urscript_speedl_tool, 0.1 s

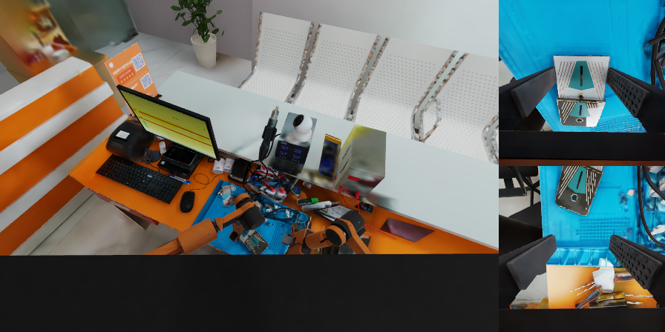R 130 867 199, -28 95 12, 41 0 91, 73. L -23 922 281, 0 100 1, 66 -1 75, 70. Base. Camera 939, 0 83 56, 100 0 0

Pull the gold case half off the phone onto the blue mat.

speedl(in_tool([0.083, -0.002, 0.074, -0.01, -0.14, 0.00]), a=5) # right
rq_move(0) # right
speedl(in_tool([-0.033, -0.020, -0.003, 0.04, -0.05, -0.66]), a=5) # left
rq_move(35) # left
set_base([0.000, 0.000, 0.00])
